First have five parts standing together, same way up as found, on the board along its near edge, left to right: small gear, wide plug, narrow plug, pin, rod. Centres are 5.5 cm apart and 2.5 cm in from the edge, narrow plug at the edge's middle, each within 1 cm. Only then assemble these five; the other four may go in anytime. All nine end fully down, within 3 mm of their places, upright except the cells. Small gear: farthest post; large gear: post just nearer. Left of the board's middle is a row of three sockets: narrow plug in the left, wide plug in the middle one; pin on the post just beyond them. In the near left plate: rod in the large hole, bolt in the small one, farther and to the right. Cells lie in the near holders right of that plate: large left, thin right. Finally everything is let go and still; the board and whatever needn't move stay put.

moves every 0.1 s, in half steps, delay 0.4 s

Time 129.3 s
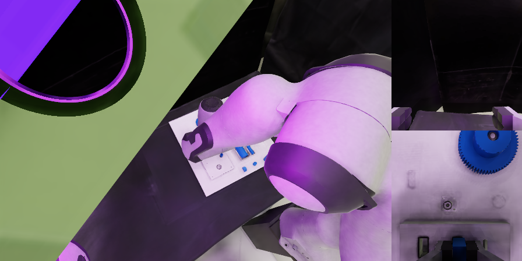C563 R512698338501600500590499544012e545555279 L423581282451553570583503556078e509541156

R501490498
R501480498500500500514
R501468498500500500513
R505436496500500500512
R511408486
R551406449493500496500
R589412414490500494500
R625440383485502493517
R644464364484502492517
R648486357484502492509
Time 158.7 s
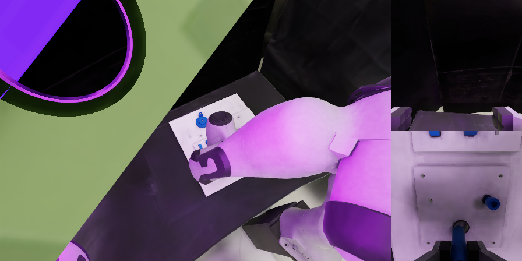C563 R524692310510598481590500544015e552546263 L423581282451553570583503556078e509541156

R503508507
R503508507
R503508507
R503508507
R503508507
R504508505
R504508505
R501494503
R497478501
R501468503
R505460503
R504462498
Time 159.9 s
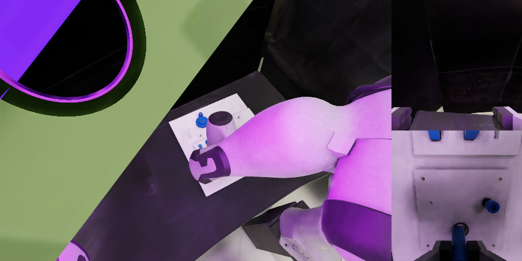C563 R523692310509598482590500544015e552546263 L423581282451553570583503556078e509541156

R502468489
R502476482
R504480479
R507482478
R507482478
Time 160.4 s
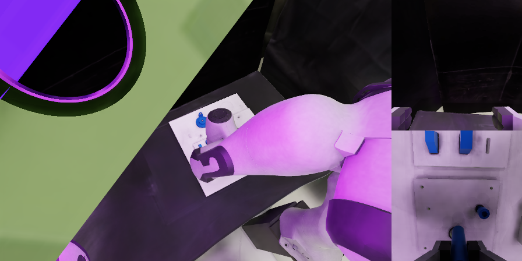C563 R523689313510598485589498546015e553545263 L423581282451553570583503556078e509541156

R506484480
R505488484
R504492490
R504496498
hold
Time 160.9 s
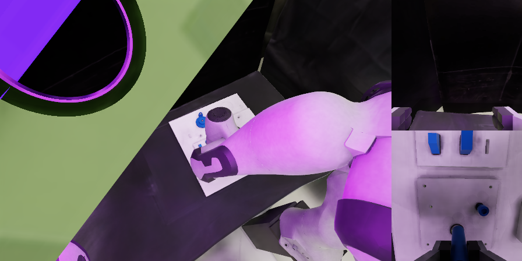C563 R523688312511598484589498545015e555544263 L423581282451553570583503556078e509541156

R501502503
R499504502
R499504502
R499504502
R499504502
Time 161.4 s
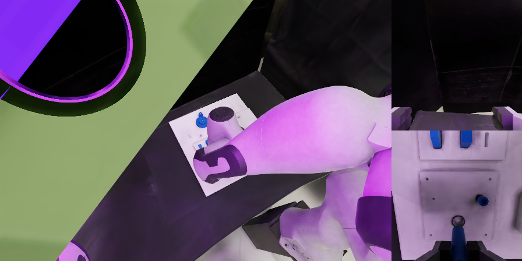C563 R524686310510598482590499544015e558543263 L423581282451553570583503556078e509541156

R499504502
R499504502
R498504503
R501512503
R501520503
R500526504
R499528506
R495526511
R495524516
R494520517
R494518517
R494514517501498506490
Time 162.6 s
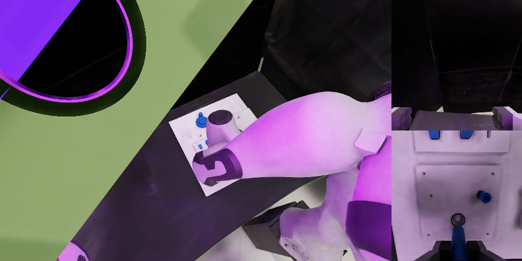C563 R525689309512598482590497544015e555544262 L423581282451553570583503556078e509541156

R493512515501498506490
R493512515501498506490
R493512515501498506490
R493512515501498506490
R493510515501498506490
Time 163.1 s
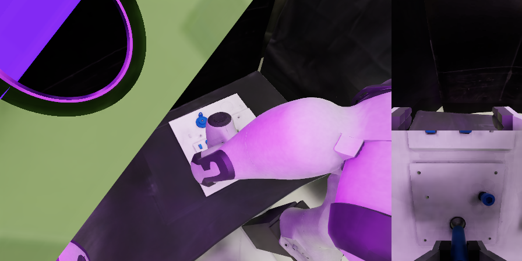C563 R525692309512598482590497544015e553546263 L423581282451553570583503556078e509541156

R493510515
R493510515
R493510515
R493510515
R493510515
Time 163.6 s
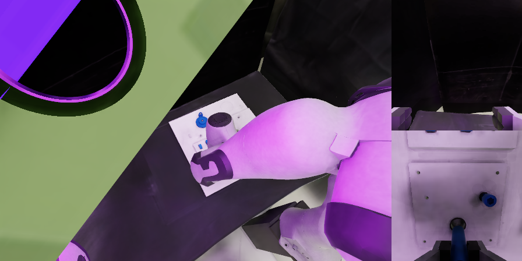C563 R525692309512598482590497544015e552546263 L423581282451553570583503556078e509541156

R493510515
R493508515
R493508515
R493508515
R494510513
R495510511
R495510511
R496508510
R497508508
R497508508
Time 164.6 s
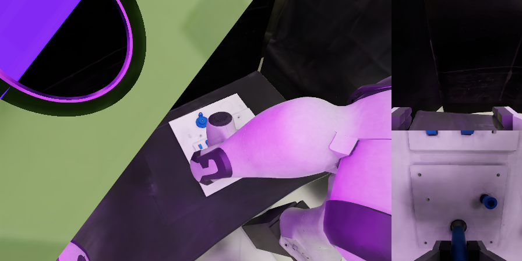C563 R524692309510598482590499544015e552546263 L423581282451553570583503556078e509541156

R500508507
R500508507
R500508507
R500508507
R500508507
R500508507
R500508507
R501508506
R501494503
R498478499
R499468502
R500460504
R498462499
R499466494
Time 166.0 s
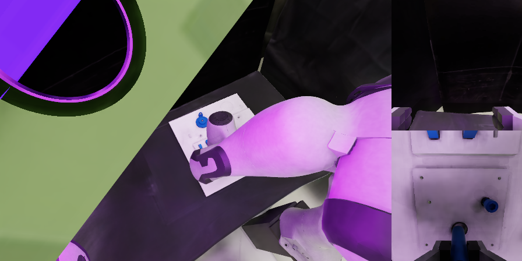C563 R524692310510598482589500545015e552546263 L423581282451553570583503556078e509541156

R500474488
R502478485
R503480483
R503480483
R504482486
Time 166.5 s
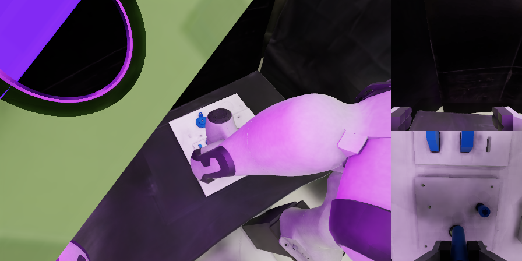C563 R523689313510598485589498546015e554545263 L423581282451553570583503556078e509541156

R506486487
R505492492
R503498495
R501500498
hold
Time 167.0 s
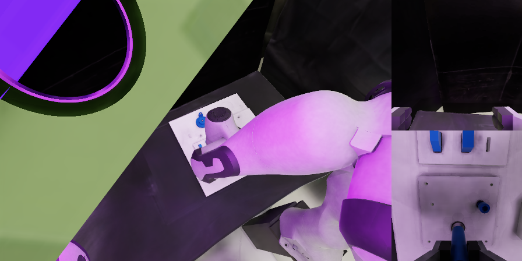C563 R523687311510598483589498545015e556544263 L423581282451553570583503556078e509541156

R501504503
R500504504
R500504504
R500504504
R500504504
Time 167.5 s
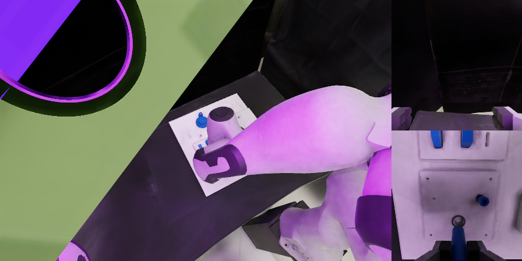C563 R524687310510598482589499545015e558543263 L423581282451553570583503556078e509541156

R500504504
R500504504
R500504504
R500512504
R500518504
R499524506
R494526506
R493526507
R494524510
R494520510
R494516510
R491512511
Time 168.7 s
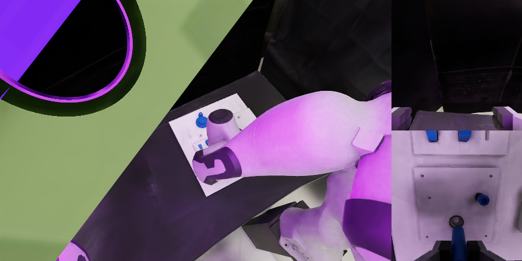C563 R525689310512598482590497544015e555544263 L423581282451553570583503556078e509541156

R491510511
R489508510
R490508505
R492506505
R495506504
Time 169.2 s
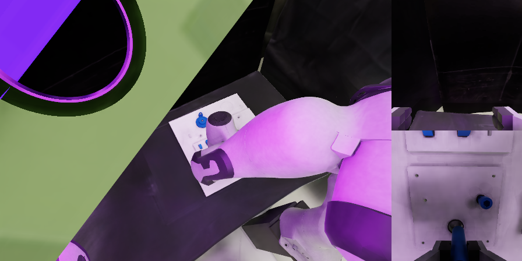C563 R525692310512598482590497544015e552546263 L423581282451553570583503556078e509541156

R496506507
R496508510
R495508508
R493510507
R493510507
R493508507
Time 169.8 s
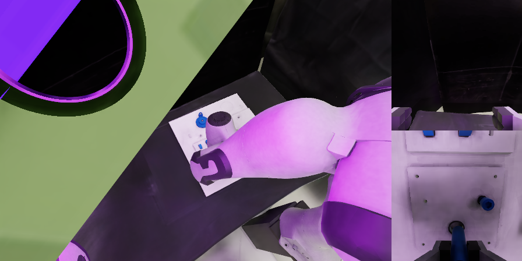C563 R525692310512598482590497544015e552546263 L423581282451553570583503556078e509541156

R493508507
R493508507
R494508506
R495508504
R495508504
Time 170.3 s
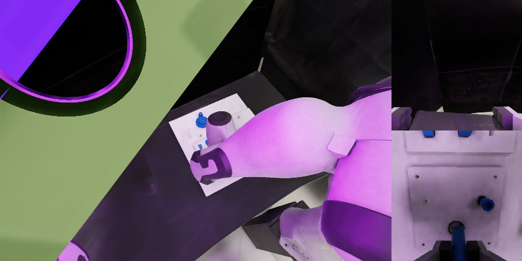C563 R525692310511598482590498544015e552546263 L423581282451553570583503556078e509541156

R495508504
R495508504
R497508505
R497508505
R497508505
R497508505
R497508505
R498494503
R500478500
R497468501
R494460501
R493462496
R496470491
R500478486
R502484485
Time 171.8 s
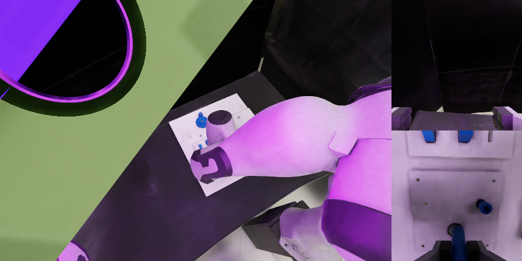C563 R524691312512598484589497546015e552546263 L423581282451553570583503556078e509541156

R505486484
R505486484
R504486486
R502490489
R500494496
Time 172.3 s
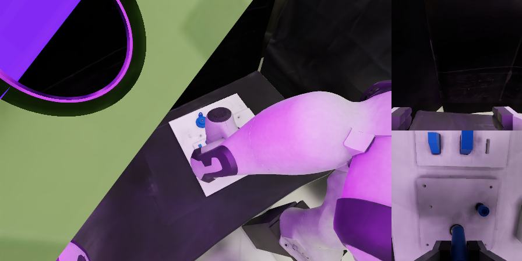C563 R523689312511598484589498546015e555544263 L423581282451553570583503556078e509541156

hold
hold
hold
hold
hold
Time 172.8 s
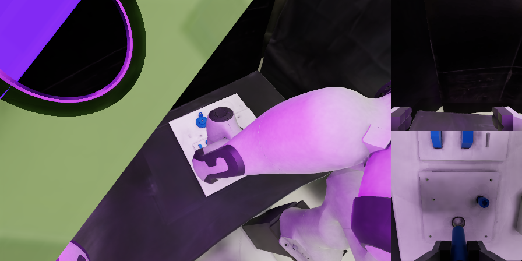C563 R524687310510598482589499545015e557543263 L423581282451553570583503556078e509541156

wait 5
R501510503
R500518504
R500524504
R497526505
R493526507
R492524509
R491522511
R491518511
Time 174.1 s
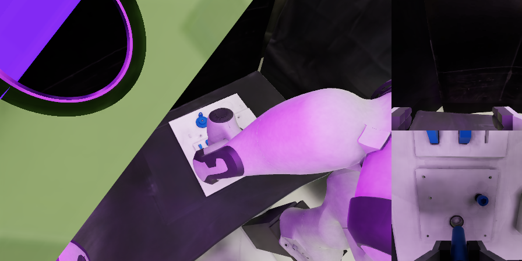C563 R525689310512598482590498544015e556544263 L423581282451553570583503556078e509541156

R490514513504498505490
R489512514503498507490
R488510511503498507490
R487508509501498506490
R491508506
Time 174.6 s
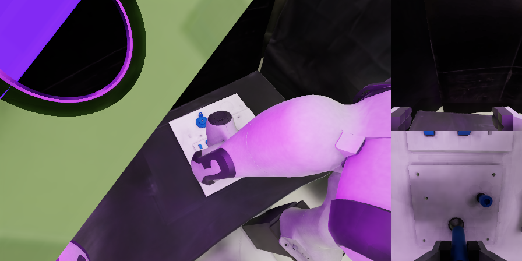C563 R525691310512598482590497544015e553545263 L423581282451553570583503556078e509541156

R494508506
R495508508
R495508511
R494508510501500506490
R492510509
R492510509
R490510508
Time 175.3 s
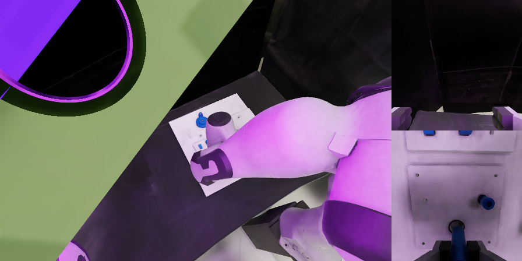C563 R525692310512598482590497544015e552546263 L423581282451553570583503556078e509541156

R490510508
R490510508
R490510508
R490510508
R493510507
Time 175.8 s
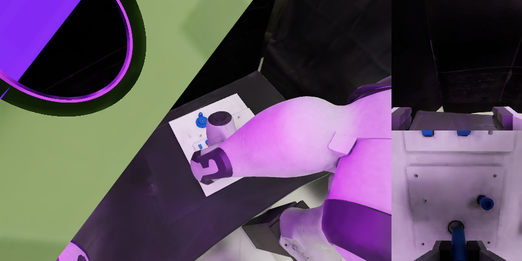C563 R525692310512598482590497544015e552546263 L423581282451553570583503556078e509541156

R494510506
R497508505
R497508505
R497508505
R498508503
R498508503
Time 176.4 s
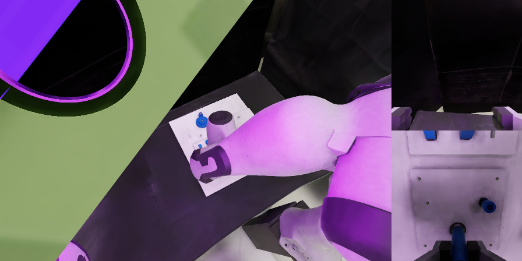C563 R524692310510598482590499544015e551546264 L423581282451553570583503556078e509541156

hold
R499496502
R501494503
R501494503
R501494503
